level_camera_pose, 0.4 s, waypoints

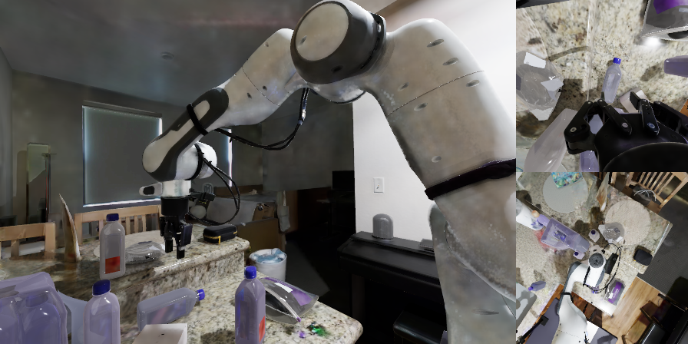R -248 224 612, -4 100 4, 77 6 -63, 60. Camera 406, 0 -1 100, 100 2 0
R438556403496600504577506437060

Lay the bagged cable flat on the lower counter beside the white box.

R406556431483598511581520445060
